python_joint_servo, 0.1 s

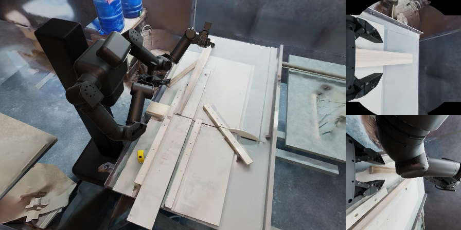R joints -37 -5 79 -123 -58 50 -43, 216 306 100, 34 82 -46, 93 -38 0, 49. L joints -40 18 50 -92 38 69 75, 378 739 121, 1 71 -70, 100 -1 0, 91. Camera 616 -721 1112, -20 58 -79, 94 33 0
right.servo_j([-0.643, -0.096, 1.383, -2.146, -1.014, 0.866, -0.750])
right.gripper.move(0.049)
left.servo_j([-0.707, 0.320, 0.874, -1.598, 0.662, 1.201, 1.312])
left.gripper.move(0.091)

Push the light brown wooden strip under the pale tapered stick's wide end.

finish()
